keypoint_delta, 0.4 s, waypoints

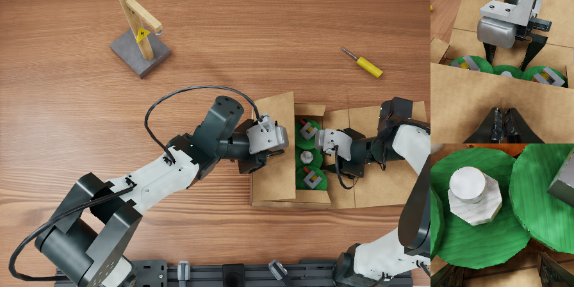R 226 872 253, -59 80 12, 17 -2 98, 58. L 101 772 245, 85 51 9, 12 -3 -99, 0. Camera 890, -4 95 32, 100 5 0

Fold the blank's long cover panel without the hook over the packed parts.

R500496500501500504499501496 L512517505492513508491512508
